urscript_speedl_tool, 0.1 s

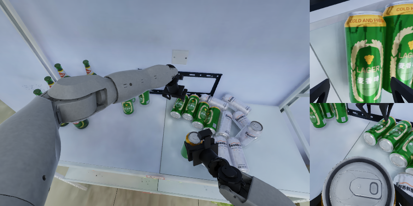R 163 598 266, -28 51 82, 95 1 32, 66. L 128 678 560, 30 95 4, 87 -26 -41, 80. Base. Head 8 52. Camera 767, 0 79 62, 100 0 0

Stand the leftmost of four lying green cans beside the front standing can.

speedl(in_tool([0.000, 0.000, 0.000, 0.00, 0.00, 0.00]), a=5) # right
rq_move(183) # right
speedl(in_tool([0.013, -0.003, 0.002, -0.05, 0.02, -0.03]), a=5) # left
rq_move(25) # left
set_base([0.000, 0.000, 0.00])
set_head([0.00, 0.00])
